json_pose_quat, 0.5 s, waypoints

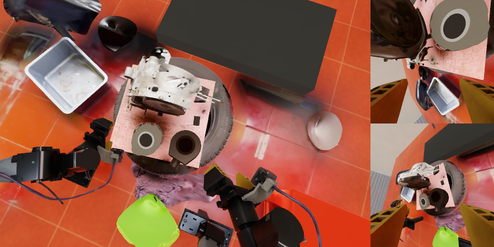R 229 -249 332, 68 44 -59, 3 -82 -57, 92. L 204 148 169, 71 -10 -70, -70 2 -72, 92. Camera 212 -136 834, 19 7 -98, 37 -93 0
{"right": {"position": [0.229, -0.249, 0.332], "rotation": [0.285, -0.886, 0.095, -0.354], "gripper": 0.092}, "left": {"position": [0.204, 0.148, 0.169], "rotation": [0.244, -0.629, 0.673, -0.305], "gripper": 0.092}}

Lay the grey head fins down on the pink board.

{"right": {"position": [0.219, -0.247, 0.318], "rotation": [0.284, -0.897, 0.106, -0.323], "gripper": 0.093}, "left": {"position": [0.195, 0.152, 0.183], "rotation": [0.222, -0.620, 0.693, -0.292], "gripper": 0.093}}
